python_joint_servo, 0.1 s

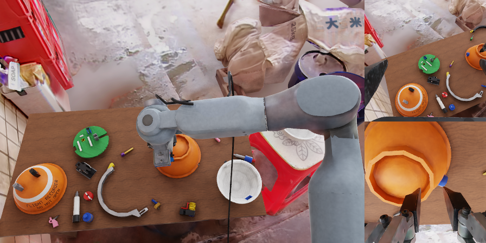R joints -140 -81 99 94 -6 5 -69, 466 71 584, 26 1 -97, -2 100 0, 28. L joints 36 82 28 -104 -118 5 72, 297 462 1017, 75 -27 -60, -36 -93 -2, 101. Camera 103 31 1381, 50 -4 -87, -8 -100 0
right.servo_j([-2.438, -1.421, 1.734, 1.639, -0.113, 0.084, -1.209])
right.gripper.move(0.028)
left.servo_j([0.621, 1.427, 0.492, -1.809, -2.064, 0.080, 1.249])
left.gripper.move(0.101)

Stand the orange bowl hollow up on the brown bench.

right.servo_j([-2.463, -1.431, 1.714, 1.617, -0.140, 0.094, -1.183])
right.gripper.move(0.015)
